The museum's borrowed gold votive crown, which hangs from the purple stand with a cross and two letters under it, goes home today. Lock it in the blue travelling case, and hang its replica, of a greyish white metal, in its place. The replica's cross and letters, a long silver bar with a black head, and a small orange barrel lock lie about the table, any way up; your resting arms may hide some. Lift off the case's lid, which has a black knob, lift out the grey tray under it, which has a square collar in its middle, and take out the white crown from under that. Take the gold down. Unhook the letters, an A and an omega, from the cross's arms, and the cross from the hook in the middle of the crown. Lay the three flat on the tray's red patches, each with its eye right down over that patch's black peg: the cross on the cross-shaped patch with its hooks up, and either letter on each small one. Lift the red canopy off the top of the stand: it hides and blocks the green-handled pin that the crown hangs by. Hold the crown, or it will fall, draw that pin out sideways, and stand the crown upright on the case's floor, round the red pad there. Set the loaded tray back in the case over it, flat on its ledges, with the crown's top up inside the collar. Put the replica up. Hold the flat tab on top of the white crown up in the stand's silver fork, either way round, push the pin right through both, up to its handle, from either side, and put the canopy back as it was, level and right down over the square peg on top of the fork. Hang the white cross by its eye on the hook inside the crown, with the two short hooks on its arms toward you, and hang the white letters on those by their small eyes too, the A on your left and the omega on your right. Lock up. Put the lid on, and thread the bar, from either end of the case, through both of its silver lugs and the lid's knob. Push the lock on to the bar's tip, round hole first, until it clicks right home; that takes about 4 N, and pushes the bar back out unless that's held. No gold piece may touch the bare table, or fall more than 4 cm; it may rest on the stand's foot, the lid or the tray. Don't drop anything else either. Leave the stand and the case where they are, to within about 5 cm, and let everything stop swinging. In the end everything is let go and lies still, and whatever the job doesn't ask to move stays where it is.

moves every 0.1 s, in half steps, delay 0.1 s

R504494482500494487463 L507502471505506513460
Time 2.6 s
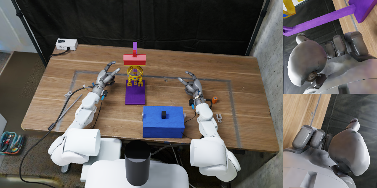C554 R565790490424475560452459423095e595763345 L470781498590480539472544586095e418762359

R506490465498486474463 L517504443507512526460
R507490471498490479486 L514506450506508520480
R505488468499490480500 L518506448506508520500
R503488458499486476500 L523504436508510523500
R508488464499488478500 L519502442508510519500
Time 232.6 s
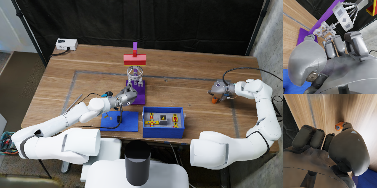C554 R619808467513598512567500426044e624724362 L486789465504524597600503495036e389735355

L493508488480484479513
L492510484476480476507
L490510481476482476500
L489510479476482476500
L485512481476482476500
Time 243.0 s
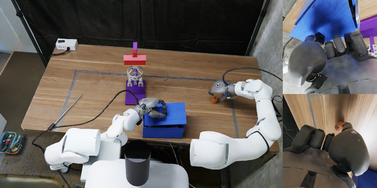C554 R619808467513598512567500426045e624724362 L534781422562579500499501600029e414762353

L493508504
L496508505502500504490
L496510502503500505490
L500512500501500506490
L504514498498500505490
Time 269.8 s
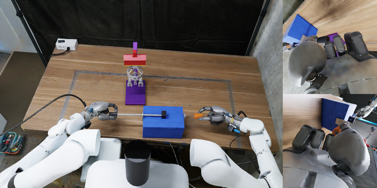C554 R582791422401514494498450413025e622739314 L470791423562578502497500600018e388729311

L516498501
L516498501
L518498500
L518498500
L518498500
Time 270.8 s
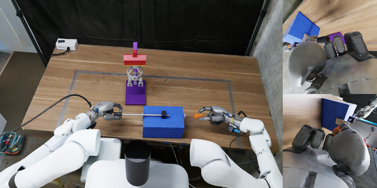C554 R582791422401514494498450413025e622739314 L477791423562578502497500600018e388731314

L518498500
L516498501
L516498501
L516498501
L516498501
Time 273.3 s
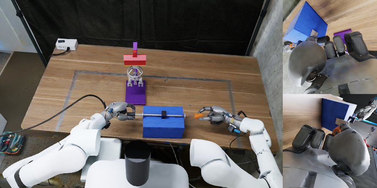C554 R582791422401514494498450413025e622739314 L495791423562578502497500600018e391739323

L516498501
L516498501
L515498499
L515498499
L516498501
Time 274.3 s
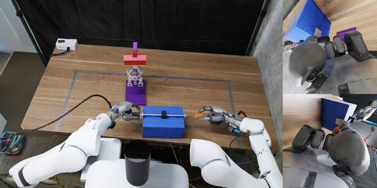C554 R582791422401514494498450413025e622739314 L501791423562578502497500600018e393744326

L512498501
L509498500
L509498500
L509498500
L509498500
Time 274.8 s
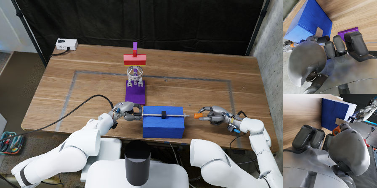C554 R582791422401514494498450413025e622739314 L503791423562578502497500600018e395745327

L509498500
L509498500
L500500500
L500500500
hold
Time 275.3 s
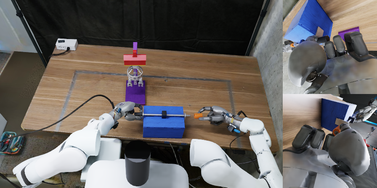C554 R582791422401514494498450413025e622739314 L504791423562578502497500600018e395746327

hold
hold
R495500498
R489500497498502501490
R485498497
R485496497
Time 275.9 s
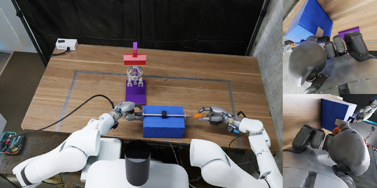C554 R581791422401514495497450414025e622739313 L504791423562578502497500600018e395746327

R486496499501502502490
R487498500
R488500499
R488500499
R488500499
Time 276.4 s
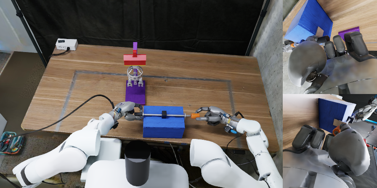C554 R578791422401513496497450414025e621739312 L504791423562578502497500600018e395746327

R486500499
R486500499
R486502499
R484500499
R481500499
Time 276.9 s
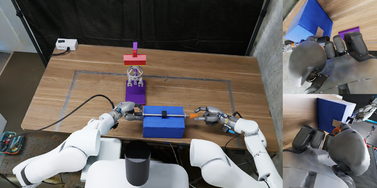C554 R576791422401513497496450414025e621739311 L504791423562578502497500600018e395746327

R483500498
R487500498
R489500497
R489500497
R489500497
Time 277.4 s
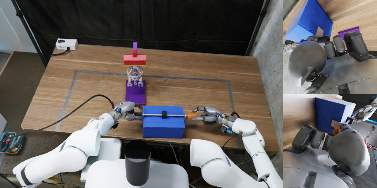C554 R573791422401513497496450414025e621739311 L504791423562578502497500600018e395746327

R487498498
R486498496
R486498496
R485498497
R485498497
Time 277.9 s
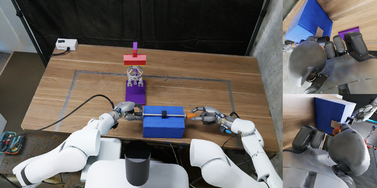C554 R572791422401513497496450414025e621739310 L504791423562578502497500600018e395746327

R485498497
R487498498
R487500498
R485498497
R484498495
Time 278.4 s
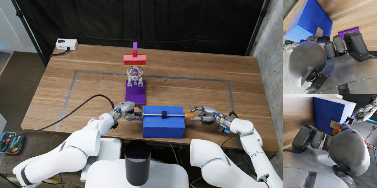C554 R571791422401514497495450414025e621739310 L504791424562578502497500600018e395746327

R483498493
R500500500500500500490
hold
L504500498
hold
R497500499500500500525 L503500496500500500522
R497500499500500500525 L501500497500500500522
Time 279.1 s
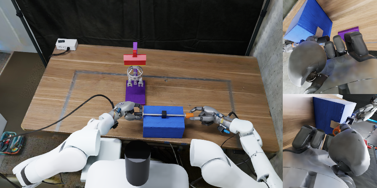C554 R570791422401514498495450414025e621739310 L504791424562578502497500600018e395746328

R497500499500500500519 L501500497500500500518
hold
hold
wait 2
R517498502 L488486499
R535494502 L477470499
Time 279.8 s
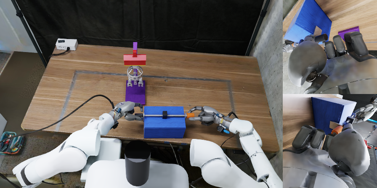C554 R570791422401514497495449414044e621739310 L504790423562578502497500600035e395746327

R552484504 L463454506
R553478506 L461450507
R546478505 L464452510
R527488504 L475474509
R522488504 L480480509
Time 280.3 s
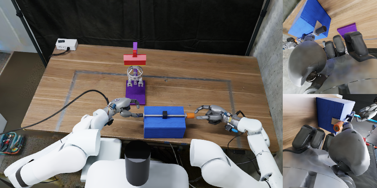C554 R580788422401513498495449414044e622737311 L499780422563578501498500600035e391740324

R523488501 L482480505
R527486504 L480476506
R522488502 L481480508
R517490502 L483484507
R515490503 L486486507
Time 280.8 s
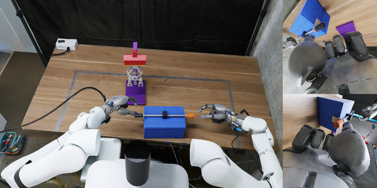C554 R584785422401513498495449414044e623736311 L496775422563578501498500600035e390738322

R515492503 L487486505
R515492503 L485486506
R515492503 L486488507
R510494502 L489494508
R506494503 L492498506
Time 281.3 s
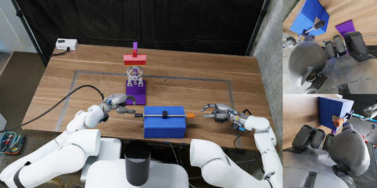C554 R587784422401513498495449414044e623736312 L494772422562578501498500600035e390737321

R504496503 L494500506
L494500506
L494500506
L494500506
L496502505
L497502504
L496502502
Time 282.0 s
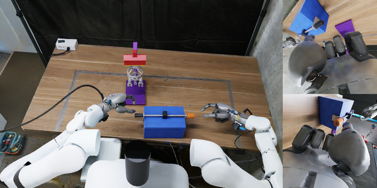C554 R587784423401514498495449414044e623735312 L494772423562578502497500600035e390737321

hold
hold
hold
hold
hold
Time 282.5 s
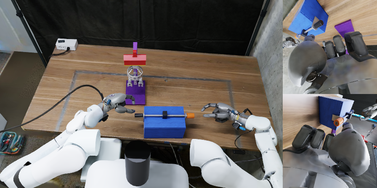C554 R587784423401514498495449414044e623735312 L493772423562578502497500600036e390737321

hold
hold
hold
hold
hold
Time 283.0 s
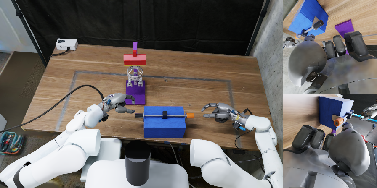C554 R587784423401514498495449414044e623735312 L493772423562578502497500600036e390737321

hold
hold
hold
hold
hold
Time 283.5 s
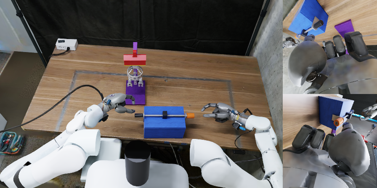C554 R587784423401514498495449414044e623735312 L493772423562578502497500600036e390737321

done
